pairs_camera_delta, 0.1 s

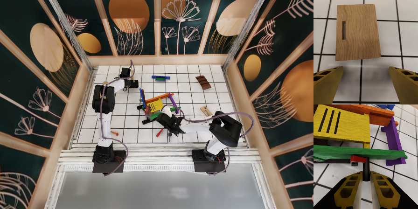R 74 90 989, -9 -22 97, 92 -39 0, 14. L -217 -161 1174, 2 -7 100, 100 -4 -2, 92. Camera 951, -1 -51 -86

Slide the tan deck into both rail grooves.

R: position x=+0 y=+0 z=+0 grip=-14 | L: position x=-12 y=-37 z=-4 rotation rx=+8.6 ry=-3.6 rz=-2.2 grip=+1
